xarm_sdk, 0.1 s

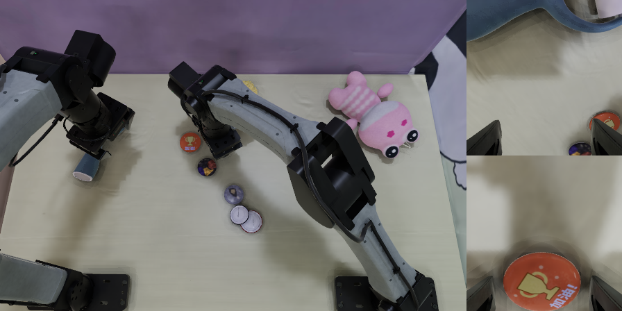R 332 36 13, -1 2 -100, -86 -51 0, 67. L 296 238 122, -1 -1 -100, 88 -48 -1, 64. Camera 63 -12 744, 30 1 -95, 1 -100 -1
right.set_servo_cartesian([331.6, 35.8, 13.2, -179.9, 1.0, -59.2])
right.set_gripper_position(583)
left.set_servo_cartesian([295.6, 238.3, 121.6, -179.4, 0.7, 61.1])
left.set_gripper_position(553)

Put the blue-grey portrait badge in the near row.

right.set_servo_cartesian([316.6, 36.3, 55.5, -176.4, 1.6, -51.9])
right.set_gripper_position(543)
left.set_servo_cartesian([295.7, 238.3, 121.6, -179.4, 0.7, 61.0])
left.set_gripper_position(564)
